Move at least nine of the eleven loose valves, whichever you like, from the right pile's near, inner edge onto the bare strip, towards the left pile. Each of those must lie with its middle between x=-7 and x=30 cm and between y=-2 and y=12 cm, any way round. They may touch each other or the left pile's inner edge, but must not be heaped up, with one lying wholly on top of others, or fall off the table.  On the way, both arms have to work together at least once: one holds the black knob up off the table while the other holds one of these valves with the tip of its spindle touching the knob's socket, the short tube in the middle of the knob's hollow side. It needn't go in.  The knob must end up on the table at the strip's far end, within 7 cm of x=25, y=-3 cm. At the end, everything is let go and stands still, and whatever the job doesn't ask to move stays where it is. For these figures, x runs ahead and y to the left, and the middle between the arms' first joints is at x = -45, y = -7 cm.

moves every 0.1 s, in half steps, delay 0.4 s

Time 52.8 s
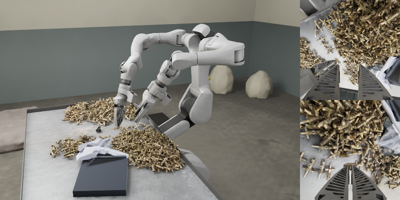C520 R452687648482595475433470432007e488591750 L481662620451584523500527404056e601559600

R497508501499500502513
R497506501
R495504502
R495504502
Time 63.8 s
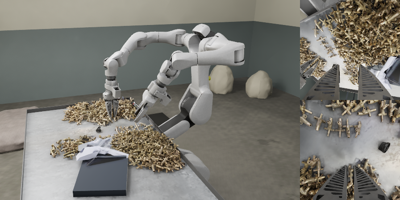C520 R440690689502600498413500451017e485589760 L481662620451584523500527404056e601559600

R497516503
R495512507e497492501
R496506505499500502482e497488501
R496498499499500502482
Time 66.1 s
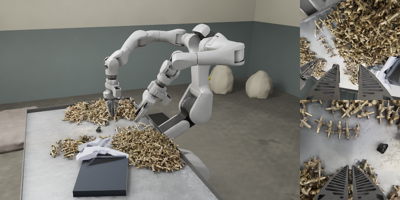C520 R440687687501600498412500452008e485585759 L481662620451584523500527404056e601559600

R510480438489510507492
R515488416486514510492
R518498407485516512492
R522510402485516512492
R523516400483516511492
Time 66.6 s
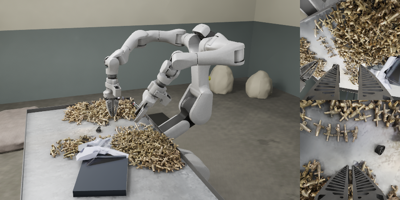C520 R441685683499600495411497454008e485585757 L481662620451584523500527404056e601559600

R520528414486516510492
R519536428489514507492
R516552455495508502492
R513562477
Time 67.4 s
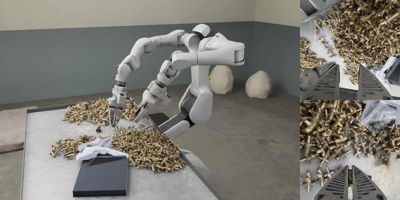C520 R446690651484596479406479475008e494596741 L481662620451584523500527404056e601559600

R499508502500498500513
R498504499
hold
R496502501
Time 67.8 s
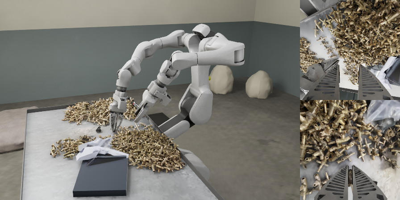C520 R446696650484596479406479475014e497601739 L481662620451584523500527404056e601559600

R496502501
hold
hold
hold
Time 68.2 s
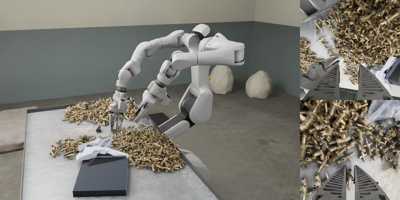C520 R447696650484596478406479474022e497602739 L481662620451584523500527404056e601559600

hold
hold
R505464504
R508430507
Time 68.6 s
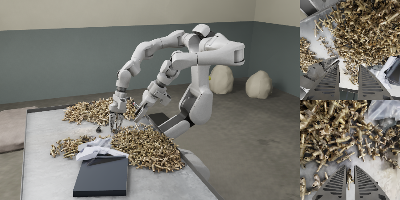C520 R446697650484596478406479474022e496601739 L481662620451584523500527404056e601559600

R500426540506498496500
R495442575512494491500
R488462604515492488500
R489474615514488486500
R489486621515488486500
R487492621515488486500
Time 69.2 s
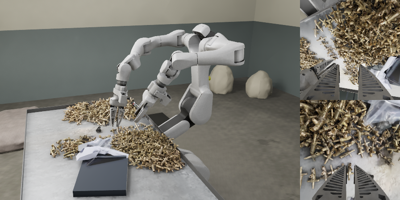C520 R448687656487597481406481471022e492595744 L481662620451584523500527404056e601559600

R488508604513490488500e484492556
R489524590512490490500
R498522552506494494500
R497506514
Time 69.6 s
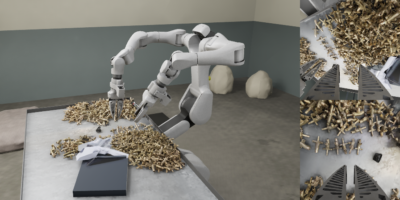C520 R447684680498600493408495462022e485587757 L481662620451584523500527404056e601559600

hold
hold
hold
hold
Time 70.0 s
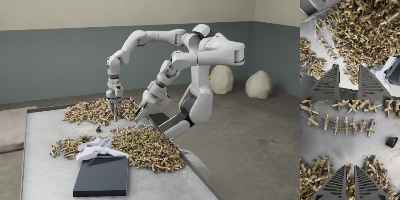C520 R445688694504600500410504457022e483586765 L481662620451584523500527404056e601559600

R499516497500504500500
R497536497
R501542498
R503540499
R504532499
R504528501
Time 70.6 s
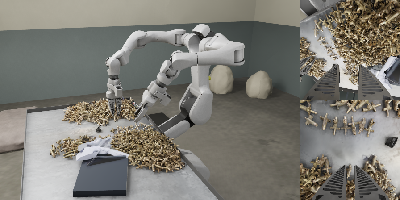C520 R444689694504600499410503458022e484587765 L481662620451584523500527404056e601559600

R498518506
R497512509e499492504
R497506508500502500478e497488503
R499494497499502502478
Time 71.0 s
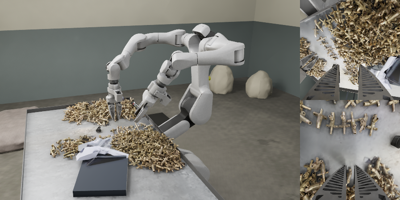C520 R445696693504600499409503458022e484592763 L481662620451584523500527404056e601559600

R501496498500502500492
R504500501501500498492
R504500501501500498492
R504500499
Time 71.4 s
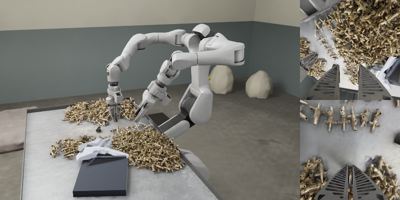C520 R444699695503600499409503458008e484592763 L481662620451584523500527404056e601559600

hold
hold
hold
hold
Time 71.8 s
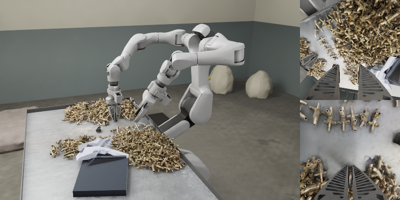C520 R444698695503600500409503458008e484591763 L481662620451584523500527404056e601559600

hold
R501484496
R503468492
R505442487
R505422485
R502446488
R498480495
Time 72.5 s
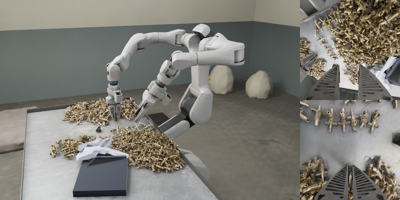C520 R444697695504600500409504459008e484590763 L481662620451584523500527404056e601559600

hold
hold
hold
R494490464494500506492
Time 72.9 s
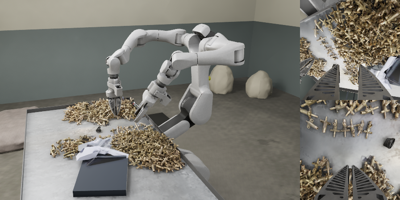C520 R445686692504600500409503458008e484584762 L481662620451584523500527404056e601559600

R488482428487500512492
R485488399483500517492
R485498386480500520492
R485506380480500520492
R485512382480502520492
R486520395483500519492
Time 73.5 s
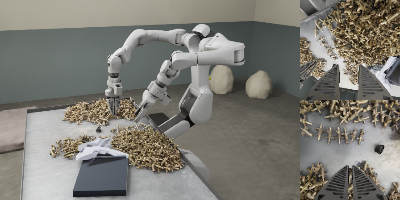C520 R442683683497600493409495459008e484584759 L481662620451584523500527404056e601559600

R487526411486500516492
R493542442493500508492e531556462
R500558470e530554470
R507556492
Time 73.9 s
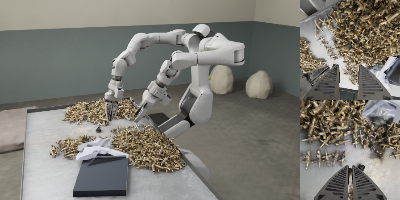C520 R439683659483596479411475462008e488590750 L481662620451584523500527404056e601559600

R503538497
R496522499499498502515
R496514499499498502515
R496506501501500503513
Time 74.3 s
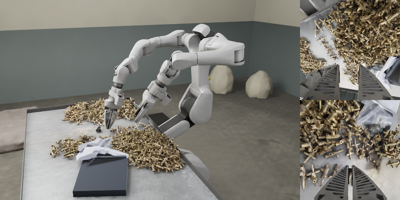C520 R437691649478594474412469463008e493599743 L481662620451584523500527404056e601559600

R495504502
R495502502
R492502504
R492502504
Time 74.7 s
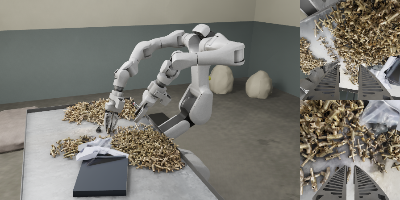C520 R438694648478594474412470463021e495602743 L481662620451584523500527404056e601559600

R497502501
hold
hold
hold
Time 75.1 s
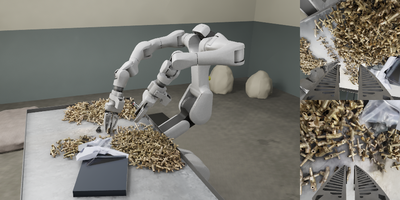C520 R437695648478594474412469463022e495602742 L481662620451584523500527404056e601559600

R505466504
R509430510
R508400520
R504390529
R509414565
R516442597
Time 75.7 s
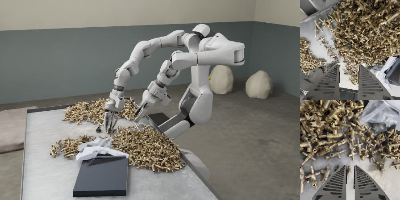C520 R438691649477594475413469462022e493599744 L481662620451584523500527404056e601559600

R515458618e466482624
R515460618e479486624
R516464621
R517462619
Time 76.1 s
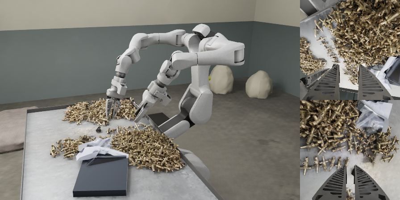C520 R441674658477594475413469462022e486589755 L481662620451584523500527404056e601559600

R515464601
R512470585
R508482548
R504494518
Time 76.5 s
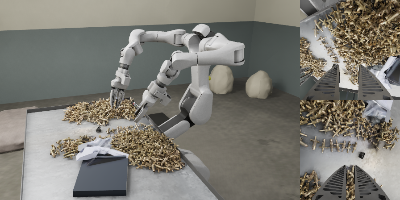C520 R445667681477594475413469462022e482585778 L481662620451584523500527404056e601559600

R505498504
R506500502
R506500502
R506500502
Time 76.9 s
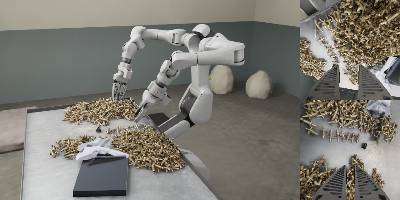C520 R447663694477594474413468463022e483582792 L481662620451584523500527404056e601559600

R504500501
hold
hold
hold
hold
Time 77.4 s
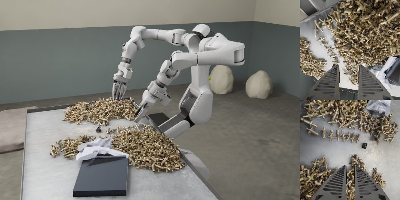C520 R447663694477594474413469463022e483582792 L481662620451584523500527404056e601559600

hold
hold
hold
hold
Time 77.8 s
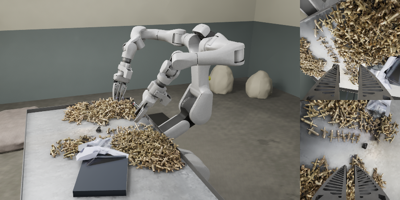C520 R447663695477594474413469463022e484582792 L481662620451584523500527404056e601559600

hold
hold
hold
hold
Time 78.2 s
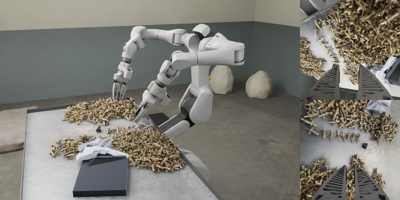C520 R447663695477594474413469463022e484582792 L481662620451584523500527404056e601559600

hold
hold
hold
hold
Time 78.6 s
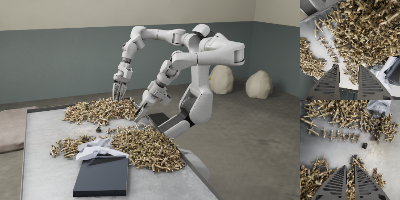C520 R447663695477594474413469463022e484582792 L481662620451584523500527404056e601559600

done
